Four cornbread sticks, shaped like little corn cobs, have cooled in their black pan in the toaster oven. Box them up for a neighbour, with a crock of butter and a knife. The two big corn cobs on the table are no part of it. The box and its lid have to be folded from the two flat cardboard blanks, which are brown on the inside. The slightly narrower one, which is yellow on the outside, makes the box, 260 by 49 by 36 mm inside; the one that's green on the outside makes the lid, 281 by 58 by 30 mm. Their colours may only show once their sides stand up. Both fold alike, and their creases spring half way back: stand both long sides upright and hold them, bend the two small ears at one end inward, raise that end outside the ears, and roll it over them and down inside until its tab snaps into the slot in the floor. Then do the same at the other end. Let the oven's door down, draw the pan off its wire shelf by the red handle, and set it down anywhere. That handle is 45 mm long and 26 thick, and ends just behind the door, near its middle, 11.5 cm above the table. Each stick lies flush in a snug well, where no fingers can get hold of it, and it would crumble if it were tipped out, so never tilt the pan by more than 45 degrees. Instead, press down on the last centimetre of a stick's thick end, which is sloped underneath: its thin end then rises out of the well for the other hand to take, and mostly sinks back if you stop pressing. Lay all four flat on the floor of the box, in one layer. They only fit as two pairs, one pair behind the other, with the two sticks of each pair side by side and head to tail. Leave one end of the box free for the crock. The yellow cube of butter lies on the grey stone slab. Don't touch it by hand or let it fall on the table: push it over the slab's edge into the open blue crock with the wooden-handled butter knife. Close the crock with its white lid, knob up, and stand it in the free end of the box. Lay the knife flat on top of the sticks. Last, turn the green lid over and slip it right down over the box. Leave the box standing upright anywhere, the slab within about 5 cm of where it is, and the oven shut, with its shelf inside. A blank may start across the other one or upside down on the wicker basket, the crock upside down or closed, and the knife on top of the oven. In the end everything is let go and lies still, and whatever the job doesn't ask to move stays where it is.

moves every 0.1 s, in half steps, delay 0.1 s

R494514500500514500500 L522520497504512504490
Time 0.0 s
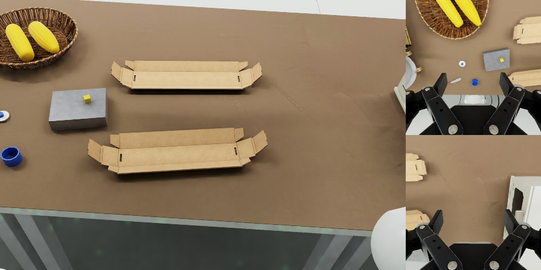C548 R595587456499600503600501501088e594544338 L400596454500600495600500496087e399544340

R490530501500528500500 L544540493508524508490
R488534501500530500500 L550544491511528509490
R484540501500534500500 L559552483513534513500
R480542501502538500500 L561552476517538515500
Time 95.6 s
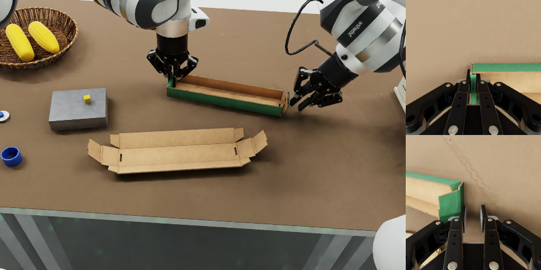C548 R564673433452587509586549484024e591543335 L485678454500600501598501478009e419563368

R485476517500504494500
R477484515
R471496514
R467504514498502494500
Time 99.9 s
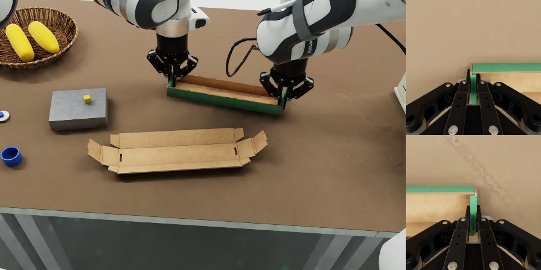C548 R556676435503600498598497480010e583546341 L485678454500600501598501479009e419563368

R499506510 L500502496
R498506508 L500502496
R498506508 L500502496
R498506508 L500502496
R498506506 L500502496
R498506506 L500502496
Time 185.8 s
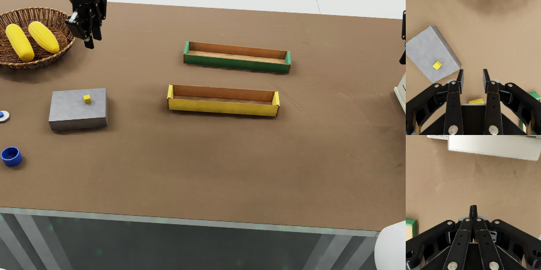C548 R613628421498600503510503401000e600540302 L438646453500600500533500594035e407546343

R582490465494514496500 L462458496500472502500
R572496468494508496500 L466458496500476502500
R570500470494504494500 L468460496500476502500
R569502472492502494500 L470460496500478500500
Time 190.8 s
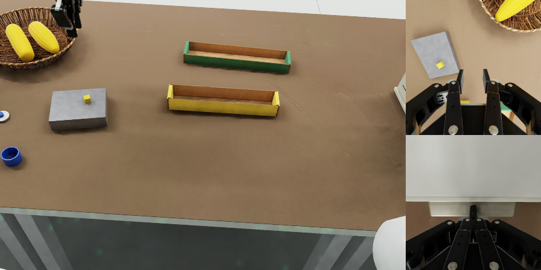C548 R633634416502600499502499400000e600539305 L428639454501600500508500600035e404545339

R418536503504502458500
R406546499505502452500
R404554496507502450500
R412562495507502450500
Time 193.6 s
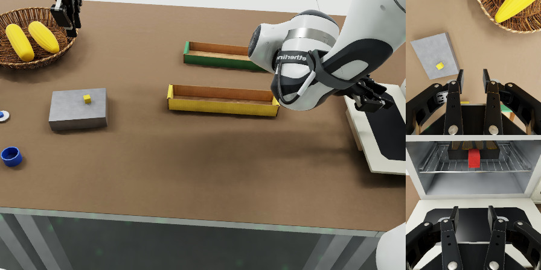C548 R613651418592538500499501400047e583544337 L428639454500600500508500600035e404545340

R557502489498494504508
R548502491498494504508
R544504491498494504508
R539504490498494506500
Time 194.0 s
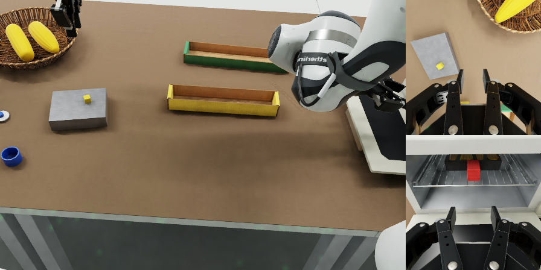C548 R622650418593537499499501400055e586543334 L428639454500600500508500600035e404545340

R533506490498494506500
R527506490498496506500
R524506491498496506500
R520508493498496506500
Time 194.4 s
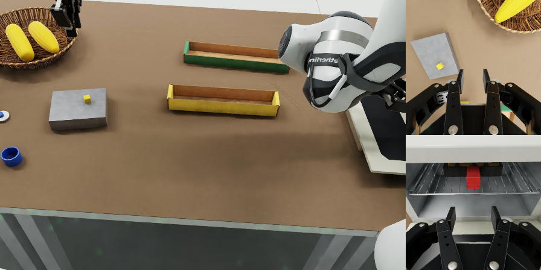C548 R627649418593536499499501400055e587543333 L428639454500600500508500600035e404545340

R520508493498494506500
R520508493498494506500
R516508493498494506500
R510510491498496506500
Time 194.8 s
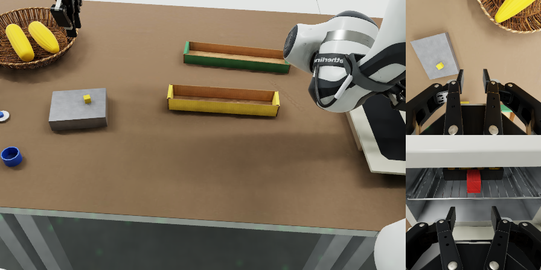C548 R630648418593536500499501400055e588542333 L428639454500600500508500600035e404545340

R504510492498496506500
R502512492498496506500
R502512492498496506500
R502512492498496506500
R502512492498496506500
R502512492498496506500
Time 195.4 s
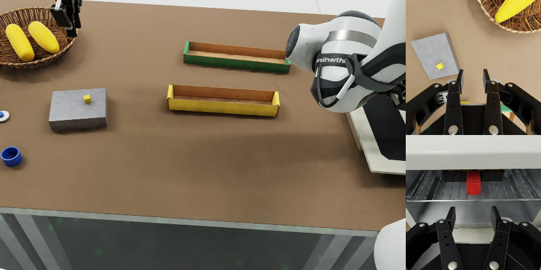C548 R631648418593536500499501400055e588542332 L428639454500600500508500600035e404545340

R502508492498496506500
R502504494
hold
hold
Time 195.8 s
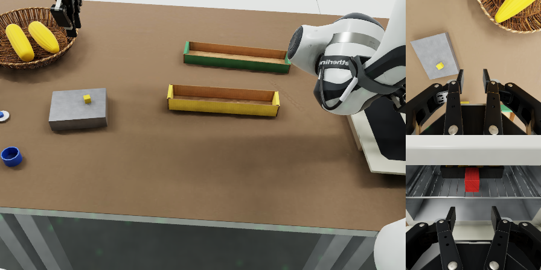C548 R631650417592538501501500400055e588542331 L428639454500600500508500600035e404545340

hold
hold
hold
hold
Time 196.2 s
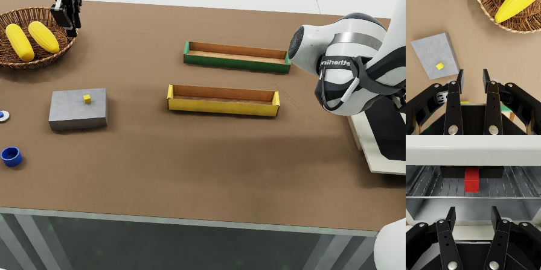C548 R631650417592539501501500400055e589542330 L428639454500600500508500600035e404545340

R530500504
R560500507
R570500506
R570500502
R562500500
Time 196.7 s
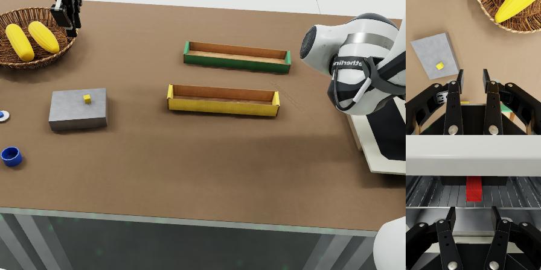C548 R639650418592539501501500400055e590542330 L428639454500600500508500600035e404545340

R558498499
R558498499
R540498500
R522500499
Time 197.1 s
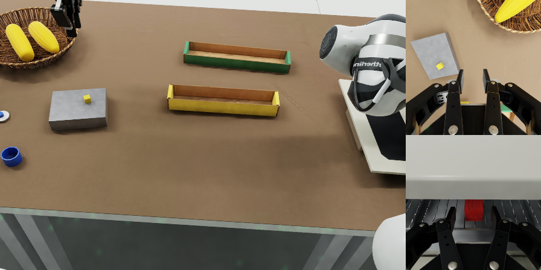C548 R648650418592539501501500400055e592541330 L428639454500600500508500600035e404545340

R504500500500500500460
R496500502500498500460
R496498502500500500460
R496498502500500500461
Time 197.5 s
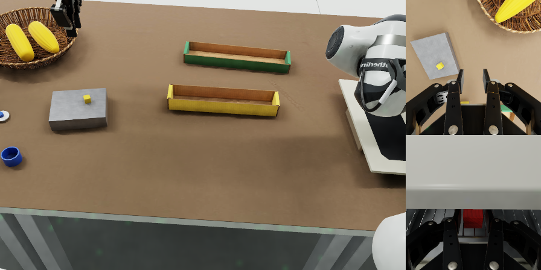C548 R650650417592539501501500400033e593541330 L428639454500600500508500600035e404545340

R496498500500500500473
R496498500500500500473
R496498500500500500473
R496498500
R496498500
R496498500
R496498500
R494488500
R490480501
R462480500
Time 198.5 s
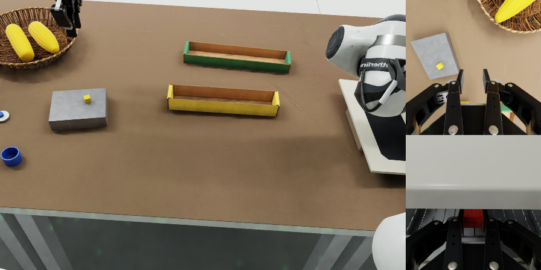C548 R650650418592539501502499400027e593541329 L428639454500600500508500600035e404545340

R436480498
R414482497
R404484496
R403484494502504494490
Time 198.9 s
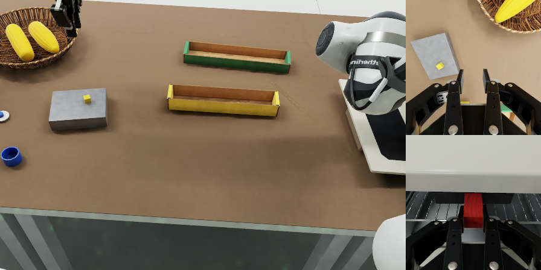C548 R642649418591541503503499400027e591541328 L428639454500600500508500600035e404545340

R406484495502506494490
R406484497504506494490
R404484500504508494490
R430486502504508494490
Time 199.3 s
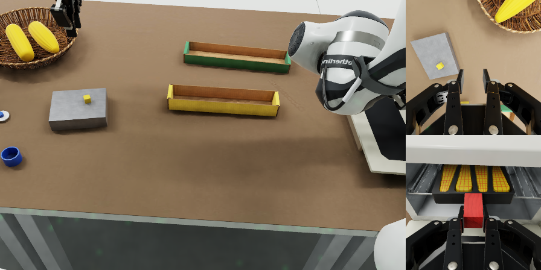C548 R627649417591541504505499400027e588541327 L428639454500600500508500600035e404545340

R428490502502508494490
R424492504502508494490
R426494504502510494490
R416494505502510492490
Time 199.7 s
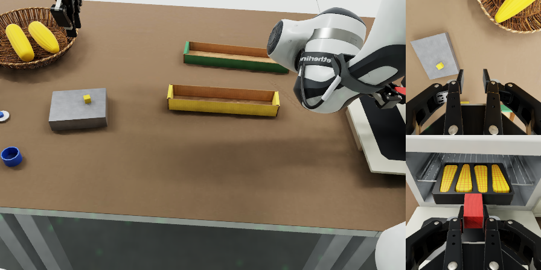C548 R616648417591542505505499400027e586541328 L428639454500600500508500600035e404545340

R414496503502510492490
R418498503502510492490
R440498503502510494490
R450498505502510494490
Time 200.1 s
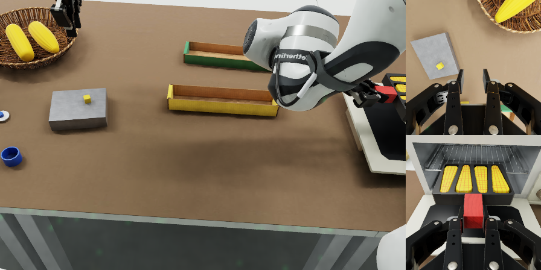C548 R605647416591541505505499400027e583542330 L428639454500600500508500600035e404545340

R458496502502510494490
R460494502502510494490
R460494500502508494490
R464494500502508492490
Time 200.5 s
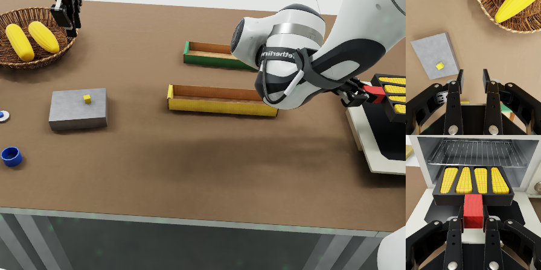C548 R599648417591542504505499400027e582543333 L428639454500600500508500600035e404545340

R468494500502510492490
R470494498502510492490
R472494500502510494490
R472494500502510494490
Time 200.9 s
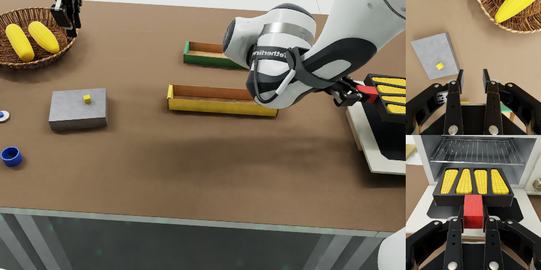C548 R596648417591541504505499400027e581544334 L428639454500600500508500600035e404545340

R476494499502510494490
R482494497502508494490
R488494497502508494490
R490494497504508492490
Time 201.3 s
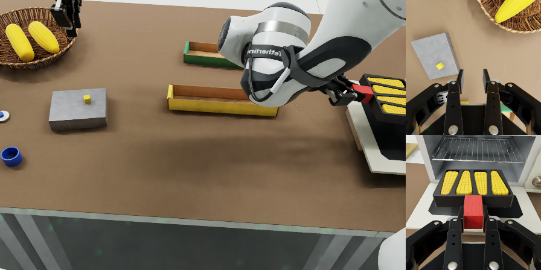C548 R593647417591542504505499400027e580544335 L428639454500600500508500600035e404545340

R492494496504510492490
R492494496502508494490
R492494496502508494490
R492494498502508494490
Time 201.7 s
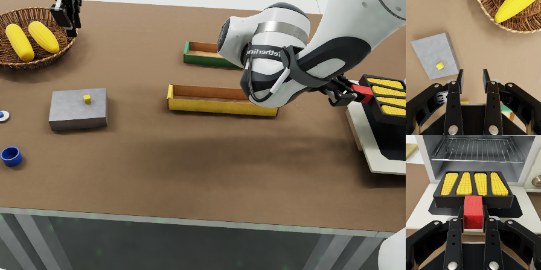C548 R593648417591541504505499400027e580544335 L428639454500600500508500600035e404545340

R492494498502508494490
R492494498502508494490
R492494498502508494490
R492494498502508494490
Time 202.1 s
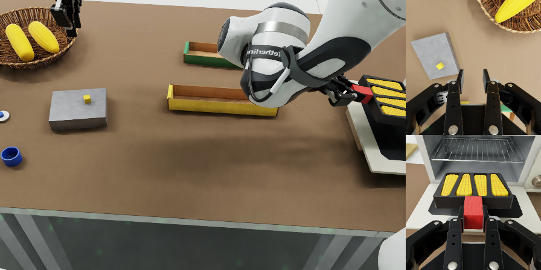C548 R593647417591541504505499400027e580544335 L428639454500600500508500600035e404545340

R492496498502508494490
R492498498502506496490
R496500500
R498500500
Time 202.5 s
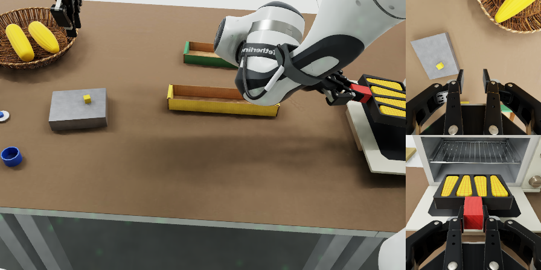C548 R592647417592539502502500400027e579545337 L428639454500600500508500600035e404545340

hold
hold
hold
hold
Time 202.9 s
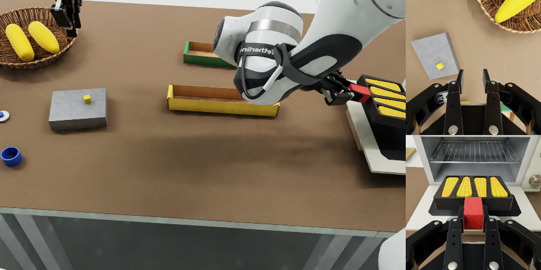C548 R592647417592539502502500400027e579545337 L428639454500600500508500600035e404545340

hold
hold
hold
hold
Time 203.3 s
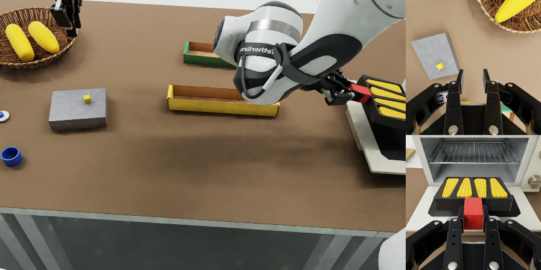C548 R592647417592539501501500400027e579545337 L428639454500600500508500600035e404545340

hold
hold
hold
hold
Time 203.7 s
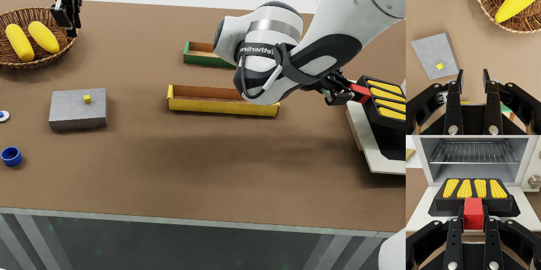C548 R592647417592539501501500400027e579545337 L428639454500600500508500600035e404545340

hold
hold
hold
hold
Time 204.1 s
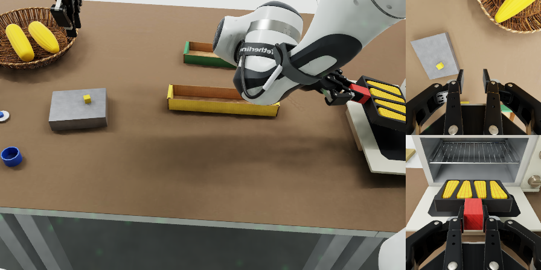C548 R592647417592539501501500400027e579545337 L428639454500600500508500600035e404545340

hold
hold
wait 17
R471502492
R443506485
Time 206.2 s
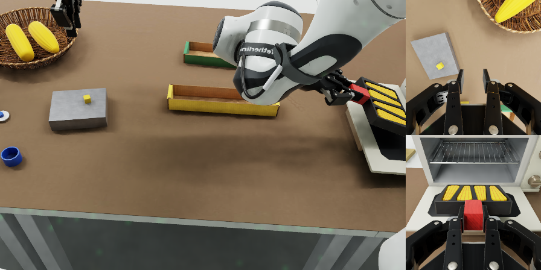C548 R592647417592539501501500400027e578545337 L428639454500600500508500600035e404545340

R417508481500502500490
R425506484
R423508486
R423508486
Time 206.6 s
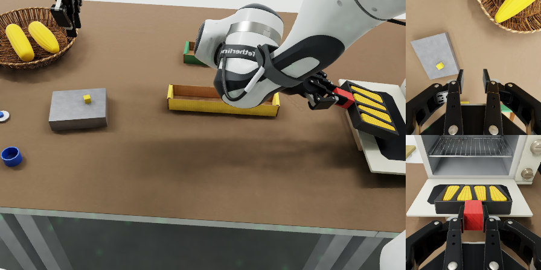C548 R582647414592539501501500400027e575547339 L428639454500600500508500600035e404545340

R417510485500506500490
R431508490
R427508490
R423510488
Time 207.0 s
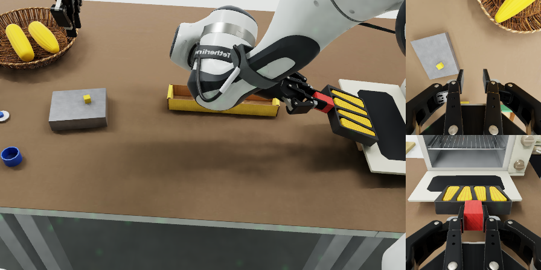C548 R570648411592539500500500400027e571549342 L428639454500600500508500600035e404545340

R415510485500506500490
R429508488
R425508488
R421508488
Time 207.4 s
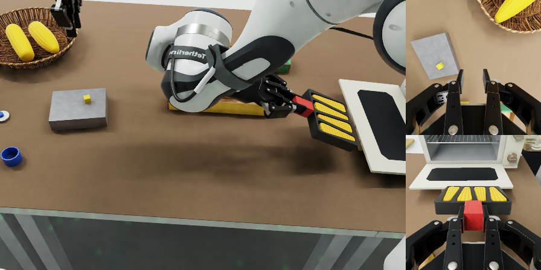C548 R559649408592539499499500400027e566552345 L428639454500600500508500600035e404545340

R413510485500506500490
R427508490e451532515
R425510490e447536511
R421508490
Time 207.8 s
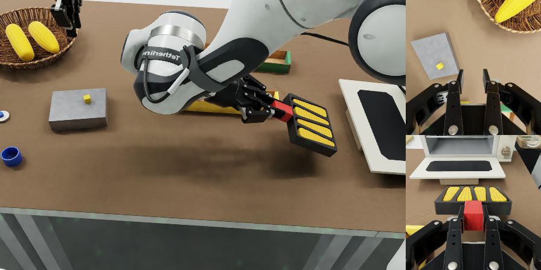C548 R547651405592539498498500400027e561556348 L428639454500600500508500600035e404545340

R413506487502506498490
R429506492502506498490
R430516494500508500490
R428526496500508500490
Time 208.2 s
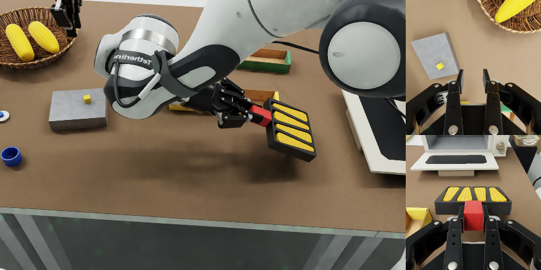C548 R535651402592539498498500400027e553561349 L428639454500600500508500600035e404545340

R428528496500508500490e436554504
R434548500502506500490e432560502
R444564503
R462554508
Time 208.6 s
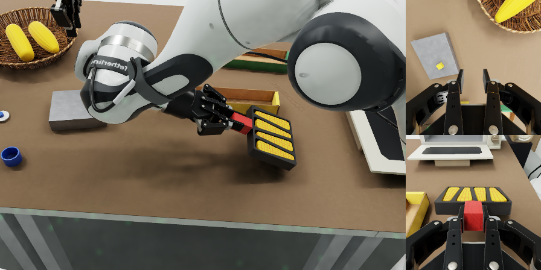C548 R525656400592539496496499400027e546568350 L428639454500600500508500600035e404545340

R479554513
R489550517
R493554516e472528494
R497560516e469526490
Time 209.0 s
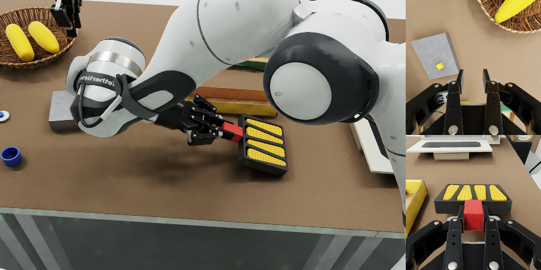C548 R522662399593537496496500400027e541573351 L428639454500600500508500600035e404545340

R495554514
R493552514500500506490
R493550514498500508490
R495548516498500508490
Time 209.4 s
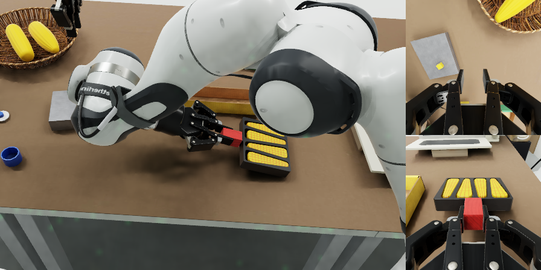C548 R522667399593535496495501400028e537576349 L428639454500600500508500600035e404545340

R497542516498500508490e483510487
R497542516498500508490e481510483
R497540516498500508490
R495536514498498508490
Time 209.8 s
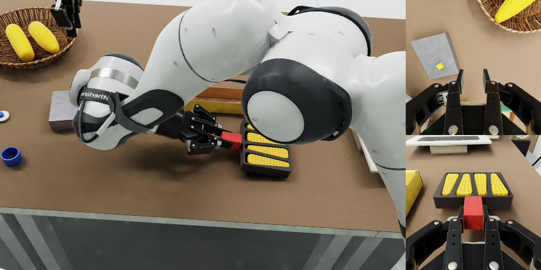C548 R522670399593535495494501400028e535578348 L428639454500600500508500600035e404545340

R497536516498500508490
R497538516499500510490
R499534516499500510490e487508489
R499530516498500508490e489506487
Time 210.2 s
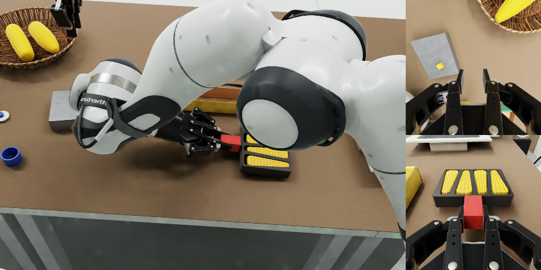C548 R522672399593535495494501400027e534579347 L428639454500600500508500600035e404545340

R499526516498498508490
R497524516498498508490
R499522516498498508490
R499522516498500508490
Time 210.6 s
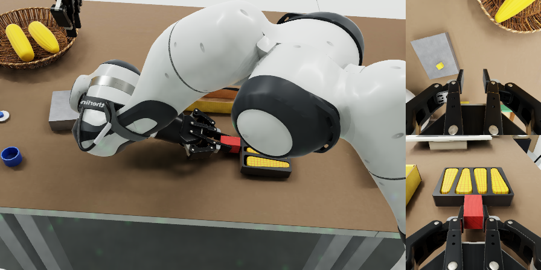C548 R522673399593535495494501400027e533579346 L428639454500600500508500600035e404545340

R499522516498500508490
R499522516498500508490
R499522516498498508490
R499522516498498508490
R499518516500498508490
R499516514500498506490
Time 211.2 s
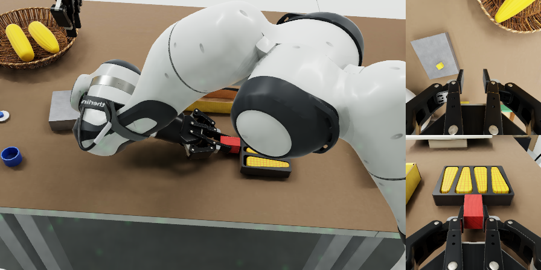C548 R522674399593536494494500400027e533579346 L428639454500600500508500600035e404545340

R499514514500498506490
R499514512500498506490
R499514512500498506490
R499514512500498506490
R499514512500498506490
R499514512500498506490
R501512512
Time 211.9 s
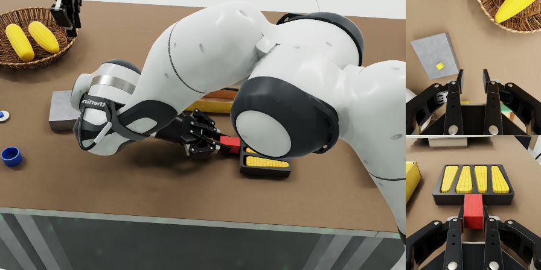C548 R521674400593537495494501400027e533579346 L428639454500600500508500600035e404545340

R500508508
R502504504
hold
hold
